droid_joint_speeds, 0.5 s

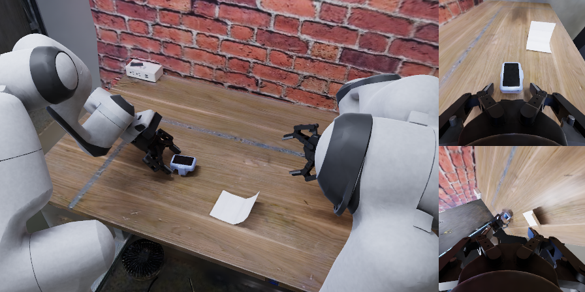R joints -22 11 23 -129 66 124 -54, 540 -82 212, 10 81 -58, -56 -43 -70, 85. L joints 41 37 -25 -118 -43 134 91, 556 278 36, 11 -70 -70, -99 -16 1, 85. Camera -221 -169 981, 67 25 -70, 35 -94 0

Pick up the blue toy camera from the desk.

[0.01, 0.00, -0.01, 0.00, 0.00, 0.00, 0.00, 0.00, -0.01, 0.00, 0.01, 0.01, 0.00, 0.00, 0.00, 0.01]
